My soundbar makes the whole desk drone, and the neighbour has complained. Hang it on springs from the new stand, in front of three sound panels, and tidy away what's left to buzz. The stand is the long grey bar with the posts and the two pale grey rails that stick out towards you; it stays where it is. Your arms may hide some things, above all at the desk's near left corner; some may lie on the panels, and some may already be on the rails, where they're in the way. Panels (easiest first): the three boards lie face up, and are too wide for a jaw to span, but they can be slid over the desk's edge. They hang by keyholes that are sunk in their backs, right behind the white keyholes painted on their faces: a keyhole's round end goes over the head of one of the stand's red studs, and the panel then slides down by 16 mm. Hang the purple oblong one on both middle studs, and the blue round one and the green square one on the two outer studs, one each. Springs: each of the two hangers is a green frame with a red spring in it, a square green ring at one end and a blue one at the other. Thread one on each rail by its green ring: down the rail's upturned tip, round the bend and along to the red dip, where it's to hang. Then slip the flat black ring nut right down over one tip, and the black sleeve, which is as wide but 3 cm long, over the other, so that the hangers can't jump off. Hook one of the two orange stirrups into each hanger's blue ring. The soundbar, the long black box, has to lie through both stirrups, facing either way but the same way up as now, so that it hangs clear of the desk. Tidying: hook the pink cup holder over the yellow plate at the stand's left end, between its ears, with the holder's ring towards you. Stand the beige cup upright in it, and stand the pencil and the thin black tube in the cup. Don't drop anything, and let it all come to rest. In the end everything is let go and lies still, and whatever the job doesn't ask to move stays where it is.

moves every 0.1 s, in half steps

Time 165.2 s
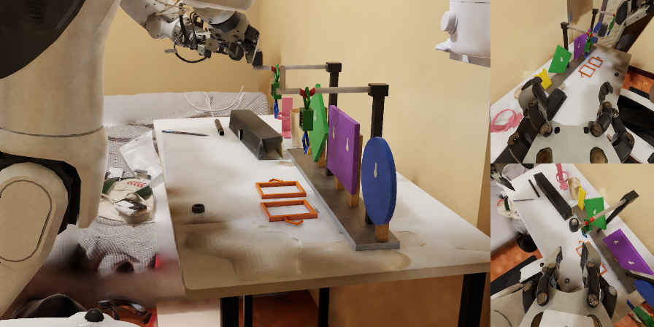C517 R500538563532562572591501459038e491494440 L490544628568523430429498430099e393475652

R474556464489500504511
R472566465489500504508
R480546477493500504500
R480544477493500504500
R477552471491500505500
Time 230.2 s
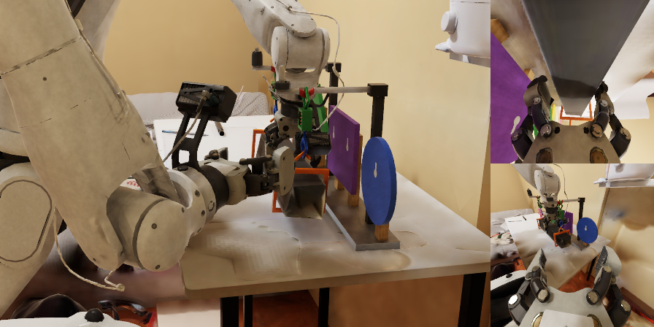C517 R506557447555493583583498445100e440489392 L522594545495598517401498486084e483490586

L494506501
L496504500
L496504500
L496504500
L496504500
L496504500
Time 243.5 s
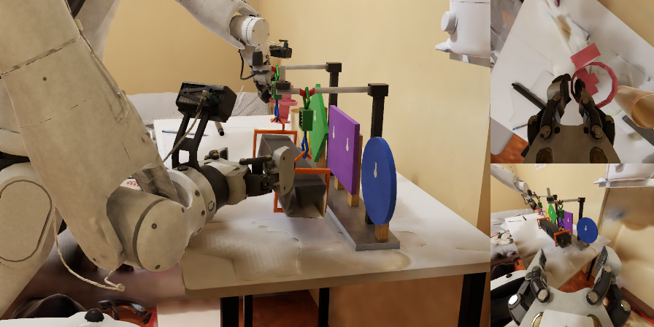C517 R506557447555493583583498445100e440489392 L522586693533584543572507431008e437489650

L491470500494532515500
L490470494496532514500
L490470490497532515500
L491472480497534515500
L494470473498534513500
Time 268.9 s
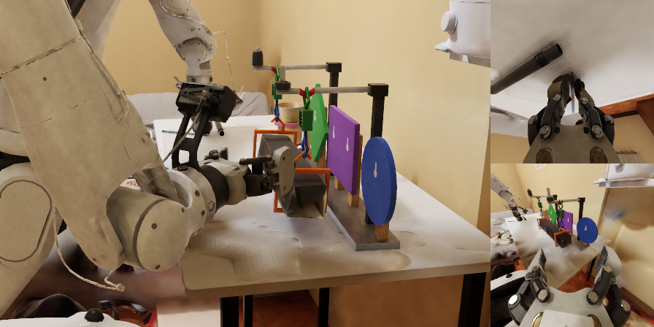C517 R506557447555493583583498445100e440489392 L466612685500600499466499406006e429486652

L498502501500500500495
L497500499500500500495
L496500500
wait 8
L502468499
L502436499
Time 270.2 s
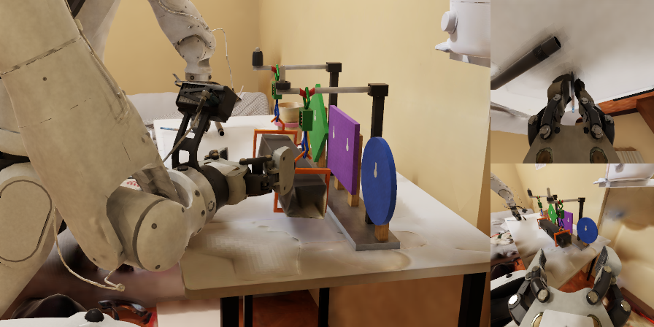C517 R506557447555493583583498445100e440489392 L464608685498600500466499406006e428484653

L548426492495506491495
L589430483490512485495
L596444479490514485495
L582458482492512486495
L575466479492512486495
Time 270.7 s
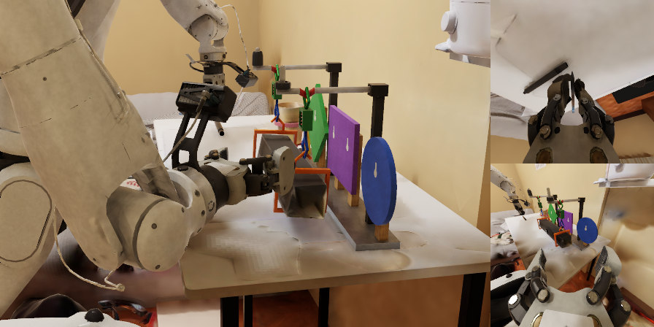C517 R506557447555493583583498445100e440489392 L480595681507599492457496410006e425480654

L556476485494508489495
L553474480496508489495
L556468474493510488495
L568460465491510484495
L549470477493508488495
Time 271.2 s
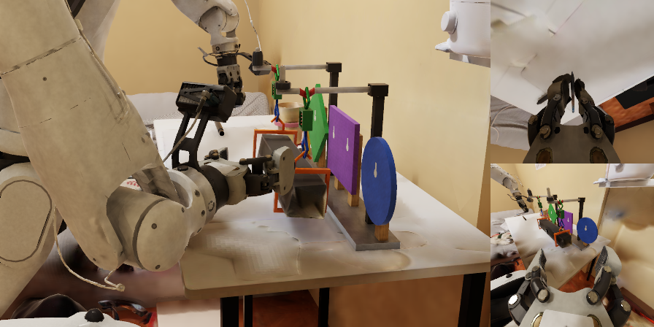C517 R506557447555493583583498445100e440489392 L492588675515598485449495414006e428479653

L561460462490510482495
L578446446487514477495
L589430430485516472495
L584430429485516472495
L579428427484514470495
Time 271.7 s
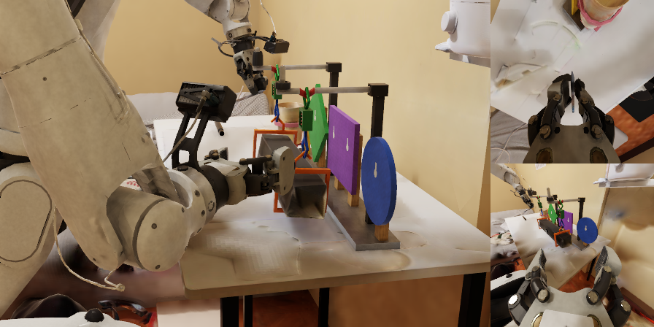C517 R506557447555493583583498445100e440489392 L510575660532590471438497421006e427477653

L575428425484514470495
L569426421483514468495
L567426418481514469495
L560426419480512468495
L559428420480512468495
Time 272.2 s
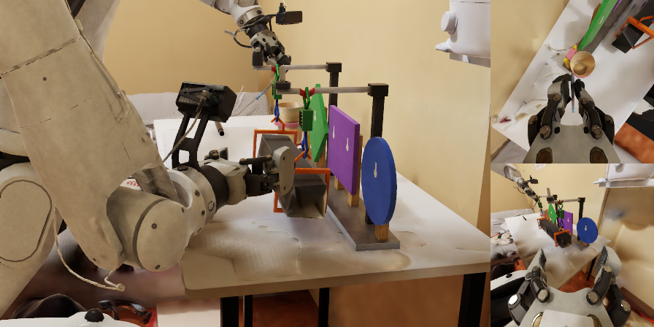C517 R506557447555493583583498445100e440489392 L526557640550573453429502429006e426476653

L551432422476512470495
L545436425476512470495
L535446431475512471495
L527450437474512473495
L516466455471512477495
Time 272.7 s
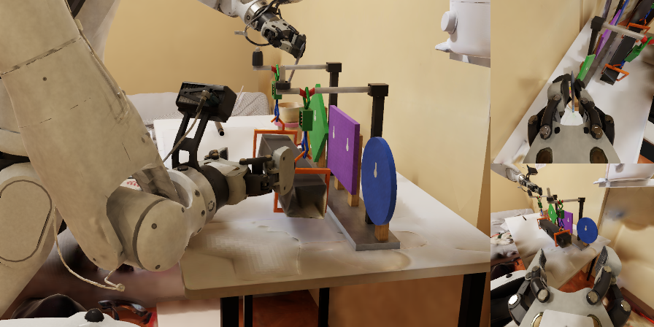C517 R506557447555493583583498445100e440489392 L535542622559545433423506437006e428477653

L508476468468510479495
L497498490476506490495
L492508502486504496495e524504494
L495504507489504497495e523500492
L497506506492504498495
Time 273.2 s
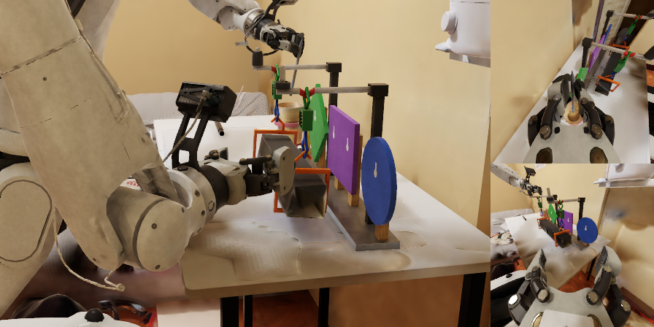C517 R506557447555493583583498445100e440489392 L534541620558527423420502440006e434479651

L497504506491502496495
L493508504490502499495
L496508505492502498495
L499504503
hold
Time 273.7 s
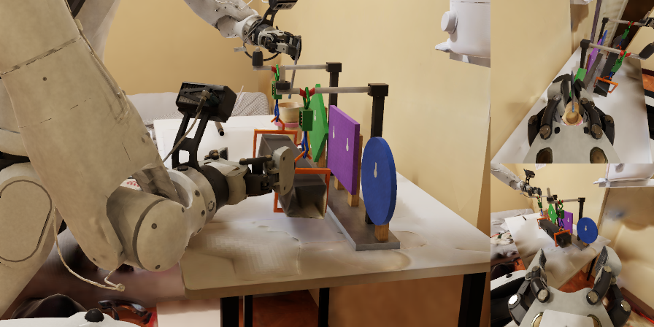C517 R506557447555493583583498445100e440489392 L533542621557521421419500442006e436482651

L504498498
L504498498
L504498498
L504498498
L504498498
L502498499
L503498501
hold
L501520502
L497542504
L495560503502500504495
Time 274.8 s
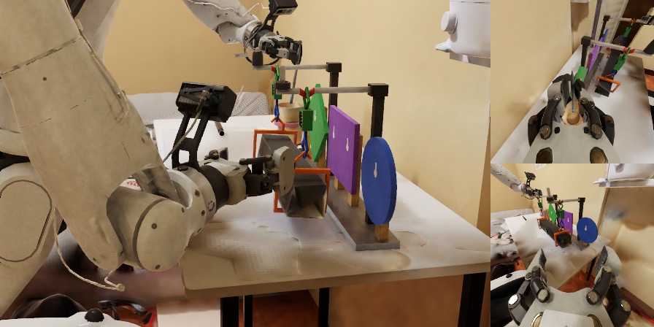C517 R506557447555493583583498445100e440489392 L533547622557520421419500441006e439484649

L495564503503500505495
L498562501506500506495
L500564500509500509495
L500558500509500509495
L500550500508500507495
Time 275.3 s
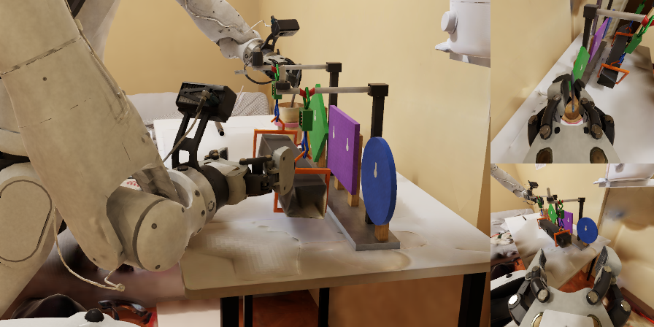C517 R506557447555493583583498445100e440489392 L533561622556528422419499441006e444490646

L498540501507500505495
L500532500507500505495e519502489
L504526498507500505495e519498489
L503520496507502505495
L504514498506500503495
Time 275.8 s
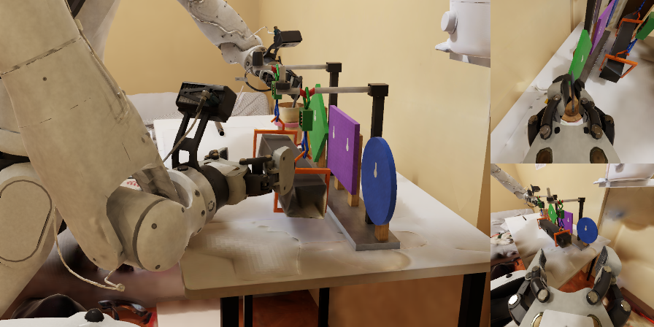C517 R506557447555493583583498445100e440489392 L533569621555535424419499441006e448491644

L502508499
L503506496
L503508496504500503495
L503510496505500504495
L503506496504502503495
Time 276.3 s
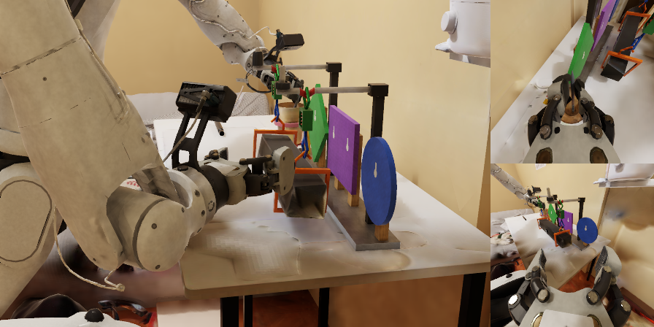C517 R506557447555493583583498445100e440489392 L534571620554538425419499441006e448491644

L503506496504502503495
L504506498
L502500499501500502520
L500500500501500502520
L500498500500500500516
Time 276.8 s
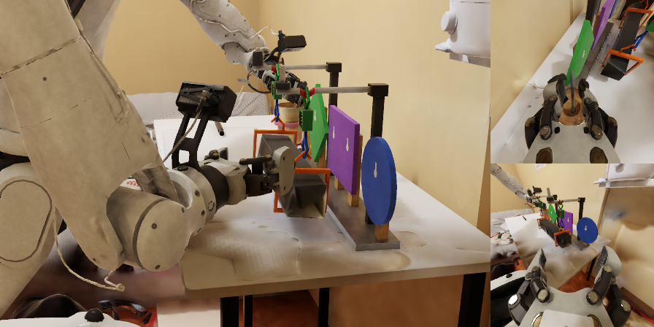C517 R506557447555493583583498445100e440489392 L534572620553541425419499442022e449491643

hold
hold
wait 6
L488482516
L477464533
L470456546503500501500
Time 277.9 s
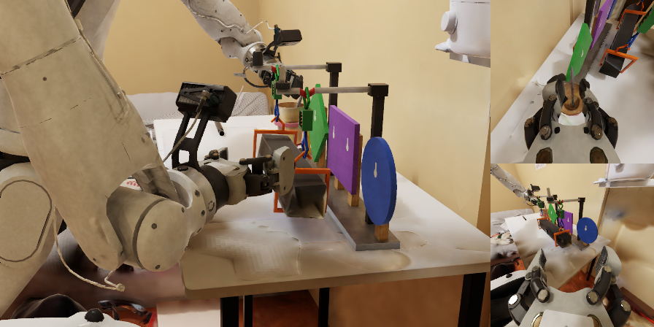C517 R506557447555493583583498445100e440489392 L531567624553541425418499442024e446488646

L467458548
L463484552514504504500
L460514556524508510500
L470518541521508509500
L472520545520508507514
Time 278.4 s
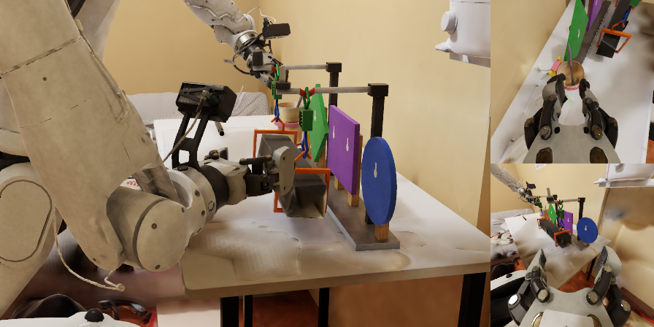C517 R506557447555493583583498445100e440489392 L522567636546554429415503447026e441482649

L464526552524510510514e508486498
L470524544521506509510e510484497
L470524541523508508500
L464528547525510509500
L473522542520508507500
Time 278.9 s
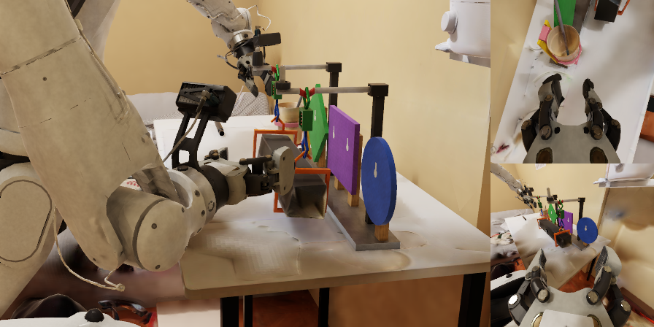C517 R506557447555493583583498445100e440489392 L513574648536570439411506455038e441480649

L472522545520508507500
L465528549525510509500
L470522541521508509500
L470520541521508509500e511492494
L464528552525510509500
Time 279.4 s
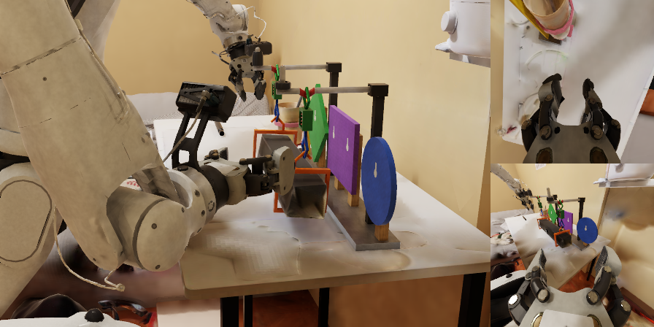C517 R506557447555493583583498445100e440489392 L504580659526584452407507463038e442478648

L470524541521510509500
L470524541521508509500
L467528548525510509500
L469522540520508507500
L468522541519508510500
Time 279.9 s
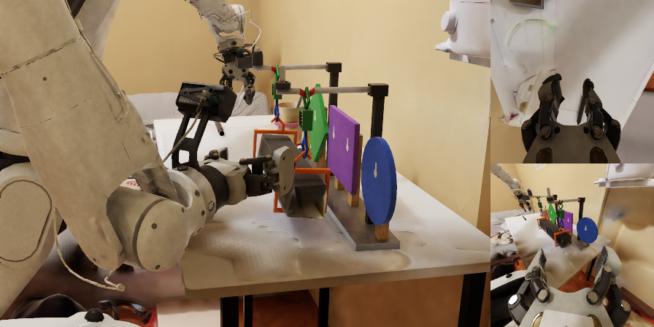C517 R506557447555493583583498445100e440489392 L496587671516593467404506472038e442477648

L463528550525510512500
L470524541521510509500
L468524538520510507500
L468526541521510509500
L468524538518508508500
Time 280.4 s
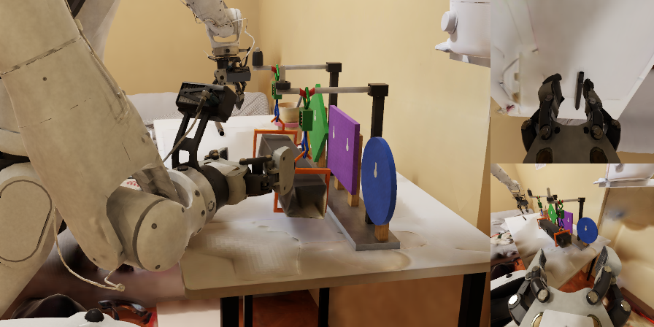C517 R506557447555493583583498445100e440489392 L489592681507598483402504480038e442478648

L483514523512504505500
L485512518510504506500
L485512518510504506500
L484512520509504504500
L486510517508504502500
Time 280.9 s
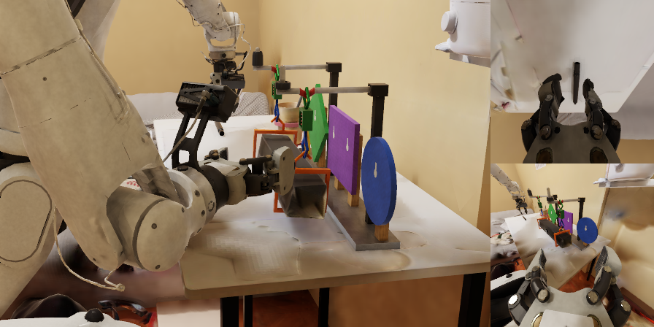C517 R506557447555493583583498445100e440489392 L484596687503600493401502484038e443479648

L489510513508504502500
L491508509506502503500
L493506508
L493506508504502503500
L493504508504502503500
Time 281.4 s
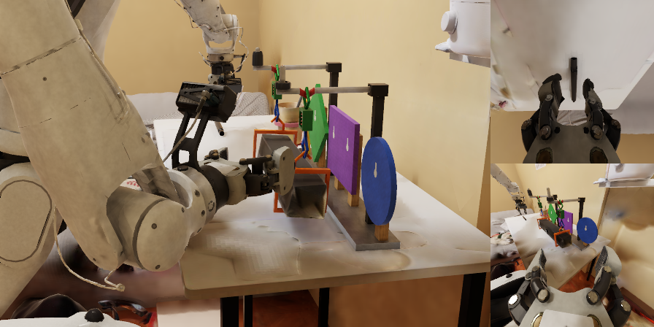C517 R506557447555493583583498445100e440489392 L482597689501600497401501486038e443479648

L495504507505502502500
L495504507505502502500
Le509498495
Le509500495
hold
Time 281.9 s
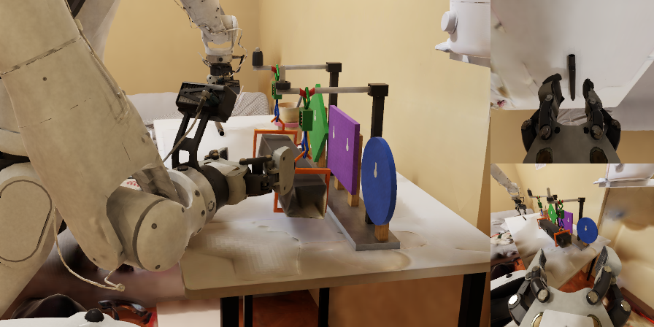C517 R506557447555493583583498445100e440489392 L481598691500600500401500487038e444479647

hold
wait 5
L502522499
L502540499
L498538501
L495532503
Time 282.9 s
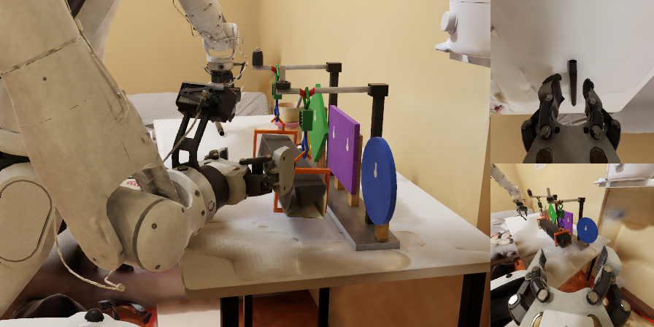C517 R506557447555493583583498445100e440489392 L482604691500600500401500487038e446484646

L497528504
L498526501
L498522501
L498518501
L498510501
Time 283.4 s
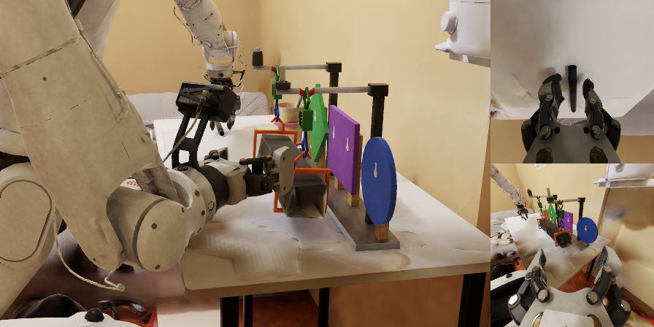C517 R506557447555493583583498445100e440489392 L481609691500600500401500487038e448490644

L501508502
L503508501
L500510500
L500512500
L500512500
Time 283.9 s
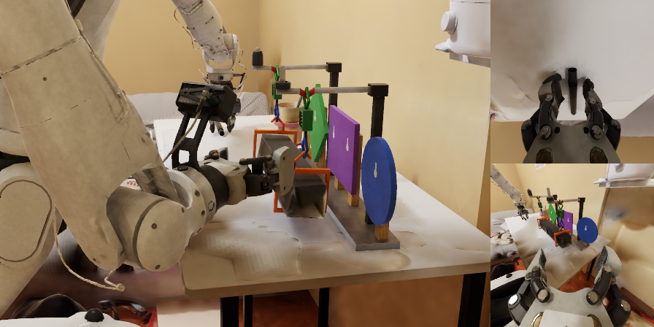C517 R506557447555493583583498445100e440489392 L481611691500600500401500487038e448492643

L500508500
L499504503500498500461
L501502502500498500461
L500500500500500500474
L500500500500500500483
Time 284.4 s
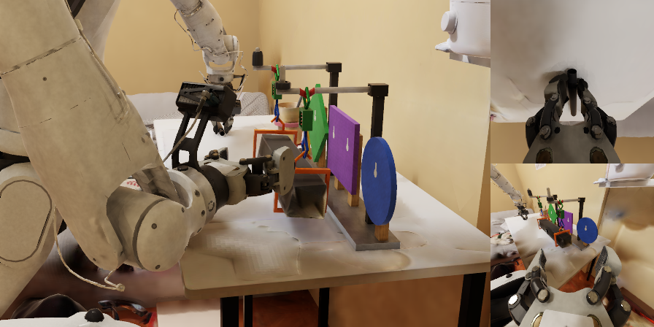C517 R506557447555493583583498445100e440489392 L481612691500600500401500487017e448492643

L500500500500500500483
L498500501500500500483
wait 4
L500470500
L500440500
L520418482490490499490
L534412458482484496490
L549418443477480495490
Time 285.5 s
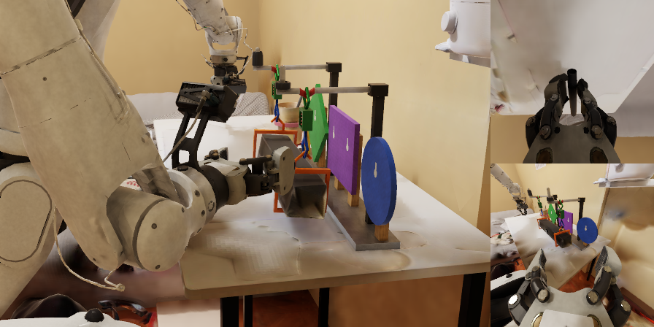C517 R506557447555493583583498445100e440489392 L485596685500600491402498479017e445480647

L552426437474476494490
L557432437475476491490
L558434439474474489490
L557436441474472487490
L554438445477472487490
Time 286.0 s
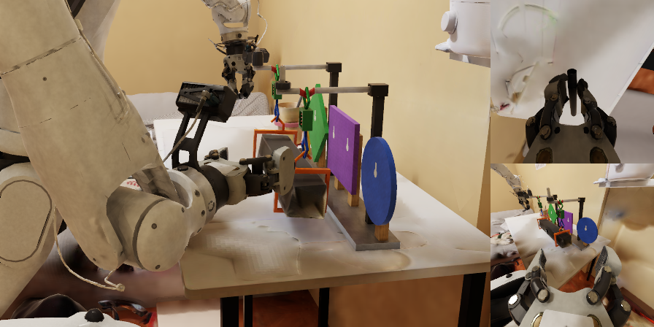C517 R506557447555493583583498445100e440489392 L498580669512595470410498457017e441472648

L552438446477474487490e488464500
L553440448478474485490e490462499
L545446457483474486490
L545448457482472485490
L545448457481472483490
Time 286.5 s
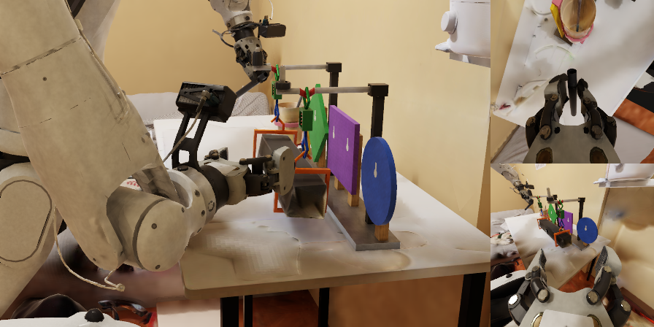C517 R506557447555493583583498445100e440489392 L511566656534585459424500435017e435464649

L545448457483472482490
L543450458483472482490e468476504
L540452457483472482490e468478504
L536456462488472482490
L538456461487472480490
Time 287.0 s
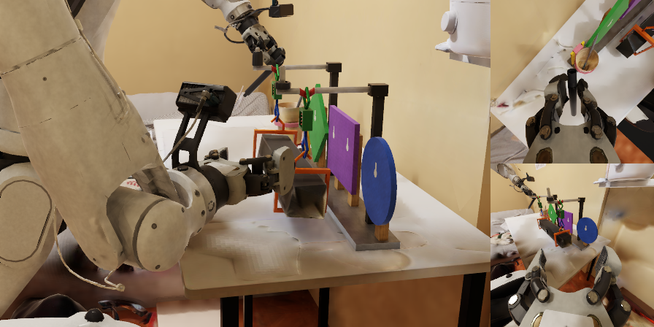C517 R506557447555493583583498445100e440489392 L522554647558571461444501417017e425461651

L535456460487472480490
L533458461487472480490
L532460459487474477490
L532462462489474476490
L529464461489472476490
